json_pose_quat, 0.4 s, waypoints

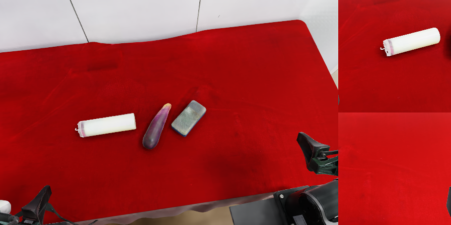R 114 -317 255, 82 5 -57, 1 -100 -8, 100. L 100 276 251, 77 -25 -58, -27 -96 5, 100. Camera -4 15 715, 42 -6 -90, -15 -99 0
{"right": {"position": [0.114, -0.317, 0.255], "rotation": [0.039, -0.885, 0.017, -0.464], "gripper": 0.100}, "left": {"position": [0.100, 0.276, 0.251], "rotation": [0.085, 0.882, -0.112, 0.449], "gripper": 0.100}}

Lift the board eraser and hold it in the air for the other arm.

{"right": {"position": [0.128, -0.306, 0.266], "rotation": [0.067, -0.906, 0.045, -0.416]}}
